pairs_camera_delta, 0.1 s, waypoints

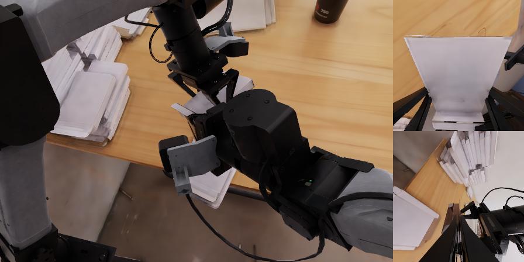R -3 -16 471, -57 -34 75, -18 -83 -52, 6. L 28 -59 529, 36 70 62, 57 37 -74, 86. Camera 558, -10 -46 -88

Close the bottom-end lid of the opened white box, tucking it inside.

R: position x=+0 y=+0 z=+0 rotation rx=+0.7 ry=+0.6 rz=-0.8 grip=-1 | L: position x=+0 y=+1 z=+0 rotation rx=-0.2 ry=-0.2 rz=-0.3 grip=-3
